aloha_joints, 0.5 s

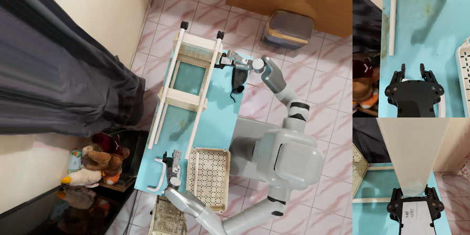R joints -17 19 37 -117 17 42 28, 434 -445 164, 93 -1 -37, -1 -100 0, 48. L joints -64 44 72 -74 -17 15 -58, 539 160 89, 24 -53 -81, -97 -6 -25, 37. Camera 532 -1 1648, 2 -4 -100, -96 -26 -1
[-1.123, 0.771, 1.259, -1.293, -0.300, 0.253, -1.010, 0.53, -0.304, 0.326, 0.650, -2.047, 0.288, 0.726, 0.484, 0.68]

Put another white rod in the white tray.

[-1.250, 0.394, 1.328, -0.823, -0.188, 0.145, -1.035, 0.55, -0.304, 0.326, 0.650, -2.047, 0.288, 0.726, 0.484, 0.06]
